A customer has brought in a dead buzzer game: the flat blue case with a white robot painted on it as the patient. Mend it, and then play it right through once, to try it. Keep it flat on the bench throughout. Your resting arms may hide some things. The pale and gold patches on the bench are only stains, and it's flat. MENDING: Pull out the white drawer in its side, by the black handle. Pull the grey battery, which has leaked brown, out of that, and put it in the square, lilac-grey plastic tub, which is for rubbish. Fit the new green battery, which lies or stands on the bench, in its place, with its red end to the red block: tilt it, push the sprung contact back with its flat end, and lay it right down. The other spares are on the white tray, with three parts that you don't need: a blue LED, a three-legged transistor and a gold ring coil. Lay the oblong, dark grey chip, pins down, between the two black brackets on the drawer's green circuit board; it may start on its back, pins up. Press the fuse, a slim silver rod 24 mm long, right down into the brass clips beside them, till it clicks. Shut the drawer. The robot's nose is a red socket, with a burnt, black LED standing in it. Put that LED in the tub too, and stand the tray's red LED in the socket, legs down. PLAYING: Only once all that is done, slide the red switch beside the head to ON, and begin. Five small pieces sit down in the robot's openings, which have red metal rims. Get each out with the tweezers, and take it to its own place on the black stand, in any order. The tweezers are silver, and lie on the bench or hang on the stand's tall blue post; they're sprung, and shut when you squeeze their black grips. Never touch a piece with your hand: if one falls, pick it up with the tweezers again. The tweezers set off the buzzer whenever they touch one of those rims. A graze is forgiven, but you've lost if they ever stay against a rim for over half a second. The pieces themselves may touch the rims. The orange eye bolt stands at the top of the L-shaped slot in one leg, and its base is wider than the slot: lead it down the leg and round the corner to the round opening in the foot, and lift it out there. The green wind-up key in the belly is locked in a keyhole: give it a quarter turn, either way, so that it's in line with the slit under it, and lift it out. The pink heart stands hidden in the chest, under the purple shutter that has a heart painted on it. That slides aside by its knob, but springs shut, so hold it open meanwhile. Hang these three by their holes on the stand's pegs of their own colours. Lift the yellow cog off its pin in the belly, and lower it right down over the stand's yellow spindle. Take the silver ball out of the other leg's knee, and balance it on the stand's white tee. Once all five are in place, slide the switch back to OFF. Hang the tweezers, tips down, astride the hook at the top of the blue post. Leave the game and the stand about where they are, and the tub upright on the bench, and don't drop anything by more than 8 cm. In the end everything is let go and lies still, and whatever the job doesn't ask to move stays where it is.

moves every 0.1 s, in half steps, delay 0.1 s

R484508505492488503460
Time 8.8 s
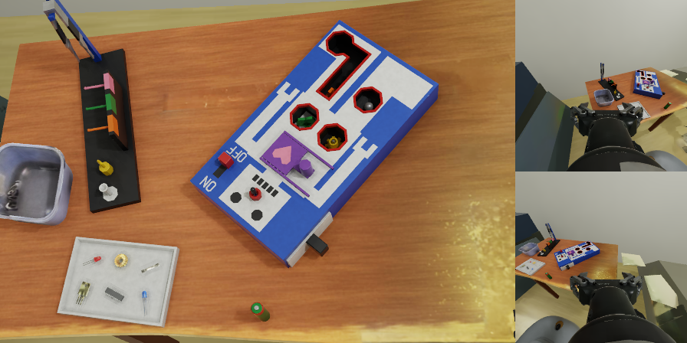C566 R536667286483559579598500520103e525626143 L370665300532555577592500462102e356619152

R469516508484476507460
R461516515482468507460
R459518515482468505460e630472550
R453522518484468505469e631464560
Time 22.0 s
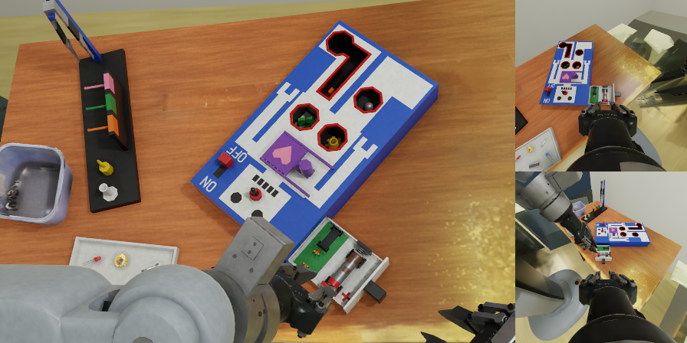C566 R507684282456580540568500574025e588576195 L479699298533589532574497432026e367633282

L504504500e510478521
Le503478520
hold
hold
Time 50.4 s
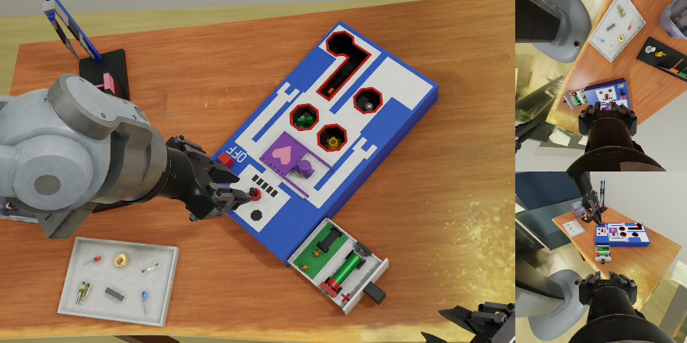C566 R507684282456580540568500574025e588576195 L457689323527594520445498584028e356572299

L503494508
L502494506
L504494506
L504494506
L502494506
L502496504
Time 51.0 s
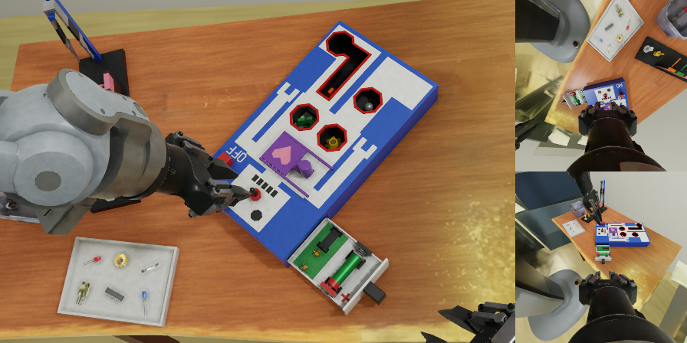C566 R507684282456580540568500574025e588576195 L457688324527594521445498584028e357570299

hold
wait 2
L500514504500500500492
L502526506500500500492
L502534502500500500494
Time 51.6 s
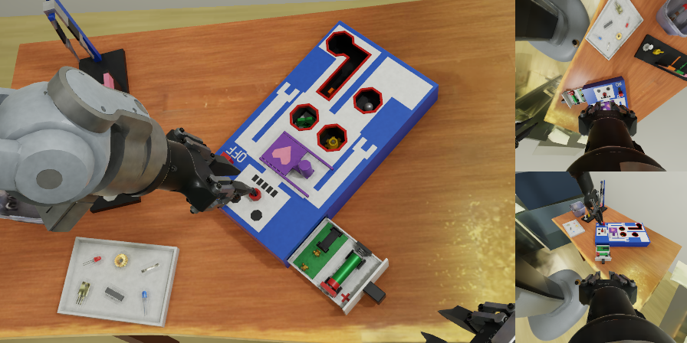C566 R507684282456580540568500574025e588576195 L457690325528594521445497584022e358570300

L500526500
L500520498e517496507
L502516500e519492507
L502514502
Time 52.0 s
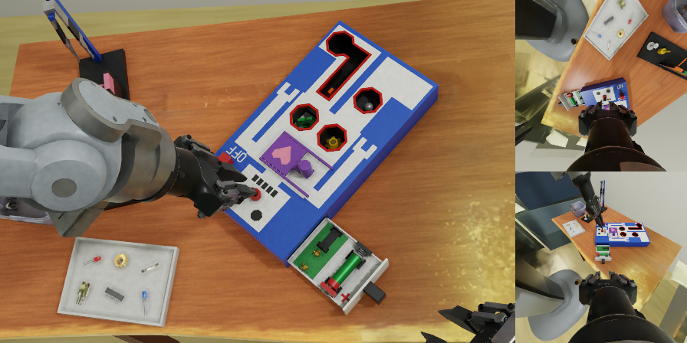C566 R507684282456580540568500574025e588576195 L458694325528594521445497584020e360572301

L500514502
L502514498
L502516498
L502514500
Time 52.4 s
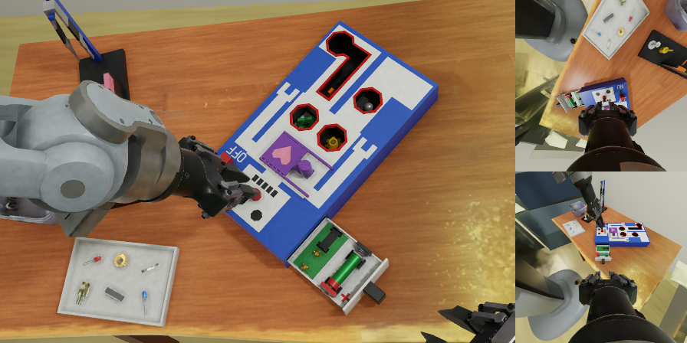C566 R507684282456580540568500574025e588576195 L458696326528594522445497584020e361572301

L500510498
L500504498
L500504496
L500504496
L500504496
hold
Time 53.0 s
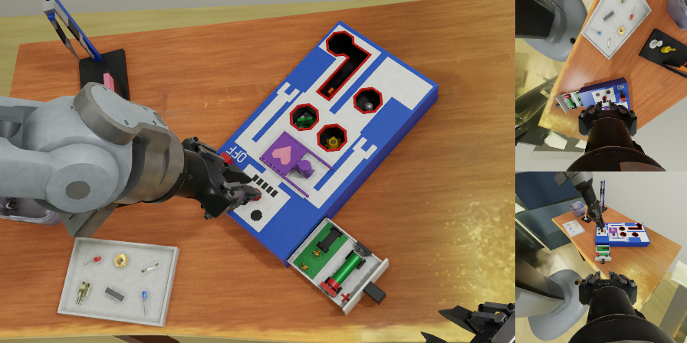C566 R507684282456580540568500574025e588576195 L458697326528594521445497584020e362573302

hold
hold
L500500500500502500480
L500500500500502500480
L498500502500500500489
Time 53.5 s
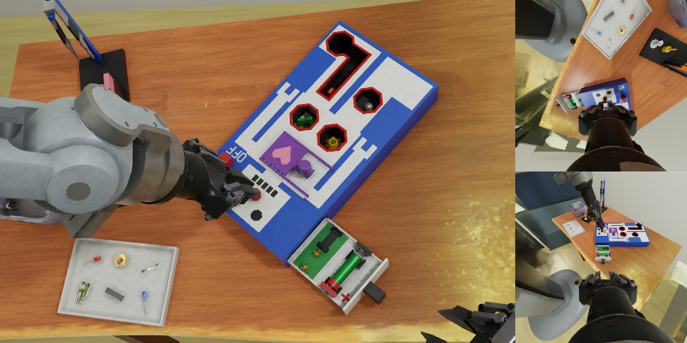C566 R507684282456580540568500574025e588576195 L458697325528594521446497584005e362573302

L500498502
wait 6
L500490500
L500480500
L500464500
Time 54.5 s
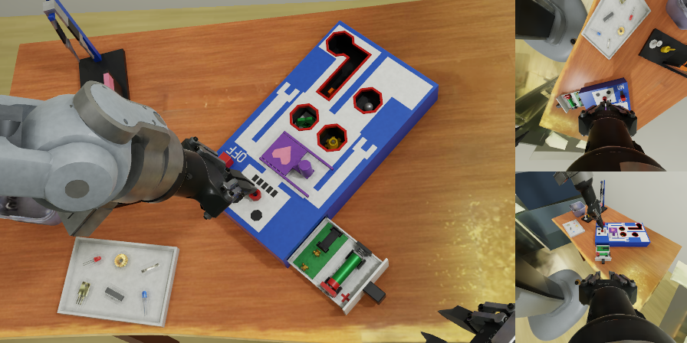C566 R507684282456580540568500574025e588576195 L458696326528594521446497584005e361571301

L500452498
L472460502500508504497
L444476504498514506497
L432488507498512506497
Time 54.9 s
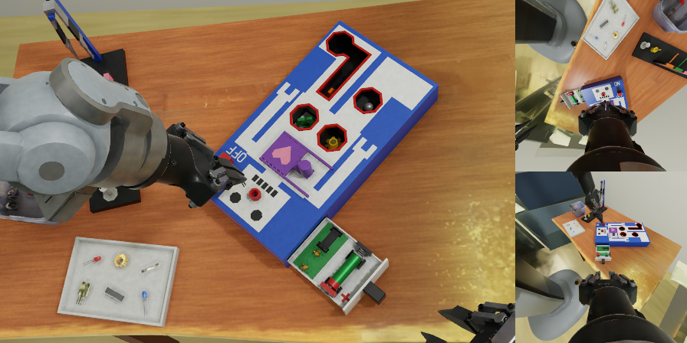C566 R507684282456580540568500574025e588576195 L453688327527594519450497587005e357565299

L432494505500514506497e476456480
L430500503499518508497e483452481
L426502506499516508497
L427502509501514508497
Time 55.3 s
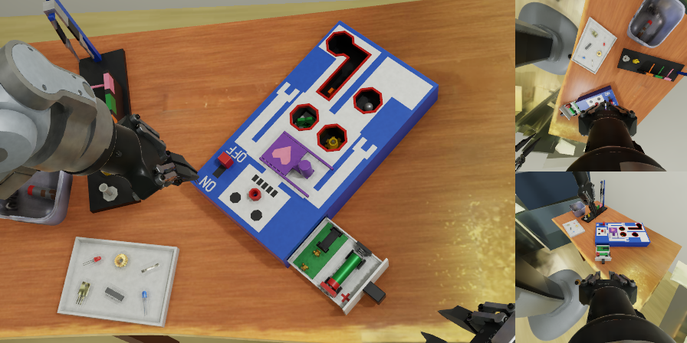C566 R507684282456580540568500574025e588576195 L439687328525596515461495592005e351557294

L424502508498516506497
L428502507498516506497e489464481
L425502512500514506497e493462482
L425500510501516508497
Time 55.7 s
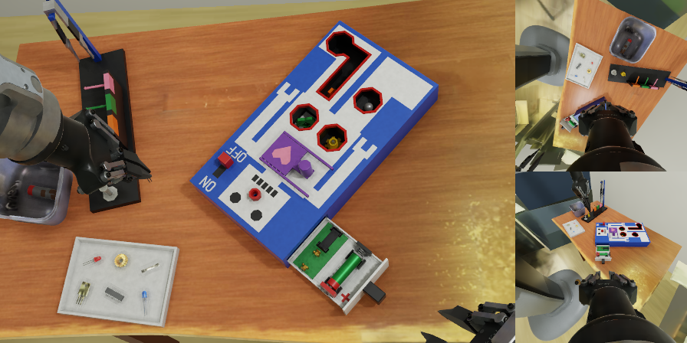C566 R507684282456580540568500574025e588576195 L425687329522597512472494596005e347552290

L425502510498516506497
L429500511498516506497
L425500512498516506497
L427500509498516506497
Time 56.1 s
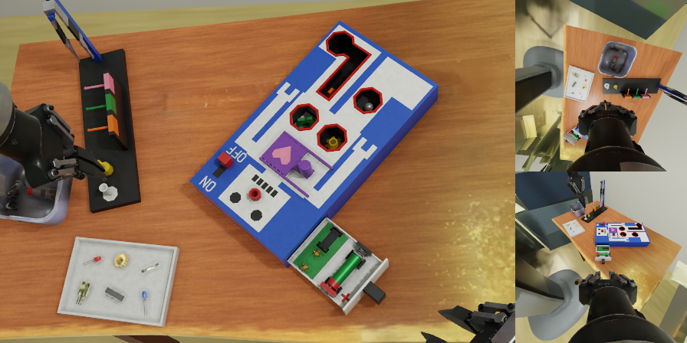C566 R507684282456580540568500574025e588576195 L410687330520598508485495599005e344548287

L425502510498514506497
L427502511498514504497
L433500511498514504497
L454500507498510504497
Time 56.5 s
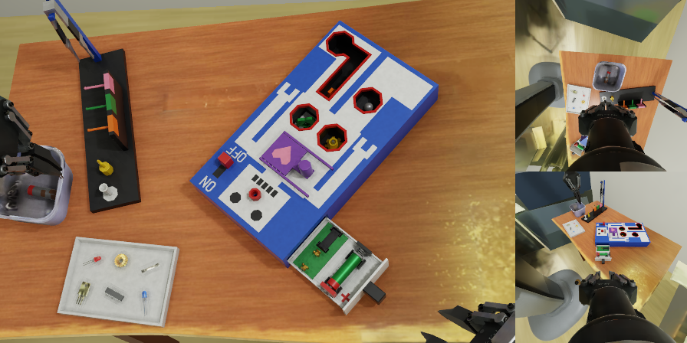C566 R507684282456580540568500574025e588576195 L396687332517598504496496600005e342546284

L464502507500508502497
L466506505500508502497e487506493
L464506505498506502497
L474506502498506502497
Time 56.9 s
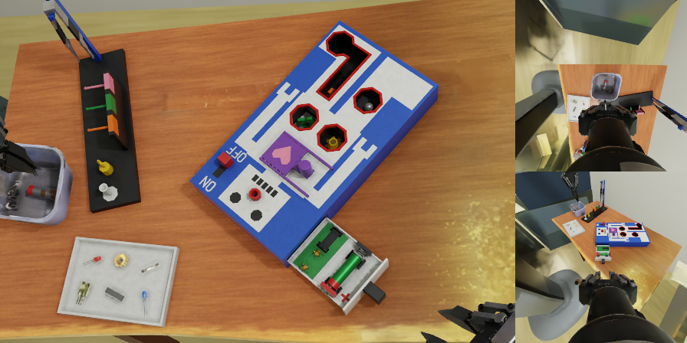C566 R507684282456580540568500574025e588576195 L390687333516599503502497600005e341546283

L478506502
L482506499500504500497
L484504499
L484504499498502502497
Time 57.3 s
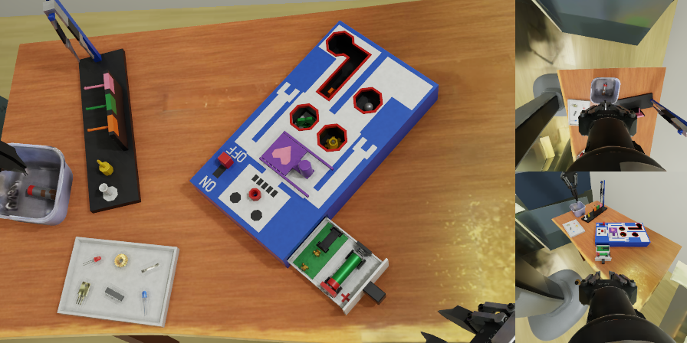C566 R507684282456580540568500574025e588576195 L386688334516599503504497600005e340546282

L486504499498504502497
L488504503
L488504499
L494504496
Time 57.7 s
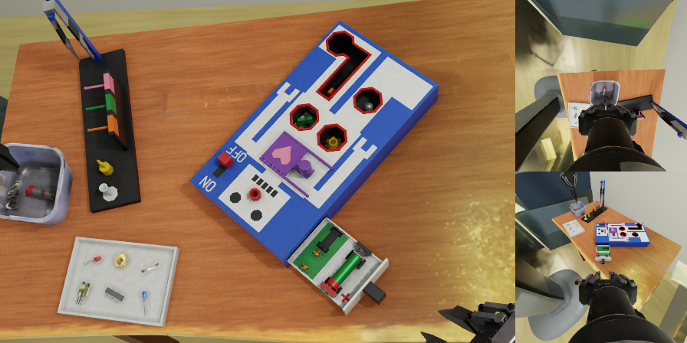C566 R507684282456580540568500574025e588576195 L384688334515599502506497600005e340546282

L496504496
hold
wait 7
L498520500
L496536502
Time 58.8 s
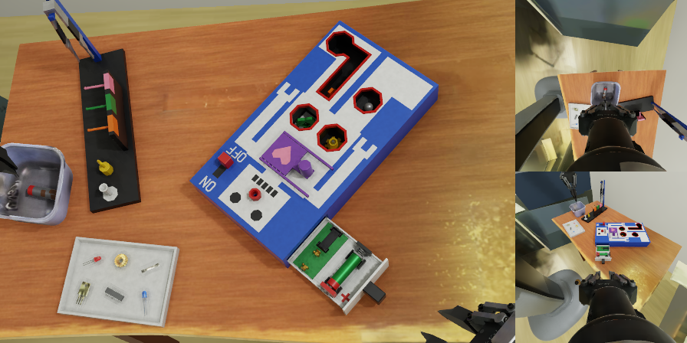C566 R507684282456580540568500574025e588576195 L383690334515599502506497600005e340547283

L496540500
L500520504
L502516504
L502516506
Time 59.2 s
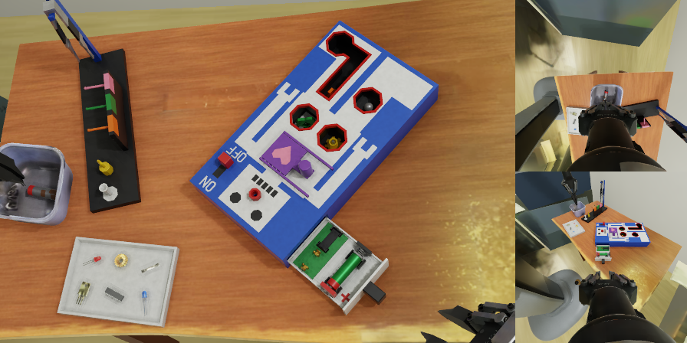C566 R507684282456580540568500574025e588576195 L382696334515599501506498600005e341551285

L500518504
L500514504
L500512504
L502510504
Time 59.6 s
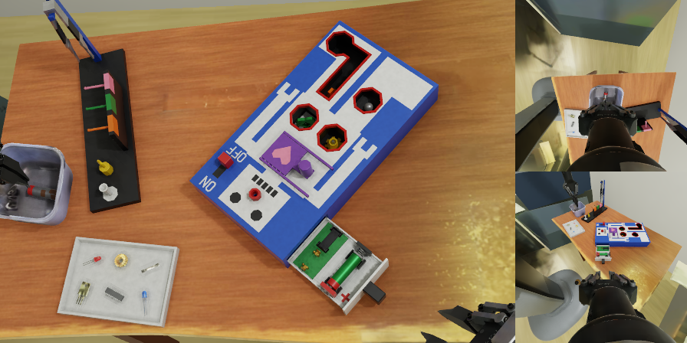C566 R507684282456580540568500574025e588576195 L382699334515599501506498600005e341553286

L502510504
L502510504
L500508502
L502502504
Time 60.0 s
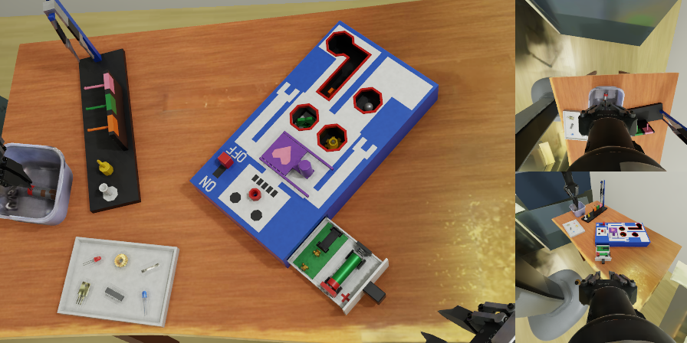C566 R507684282456580540568500574025e588576195 L382701334515599501506498600005e342554287

L504500504
L504498502
L502500502
hold
R470504502502496504492 L502498502500502500514
R440508506507494508492 L502498502500502500513
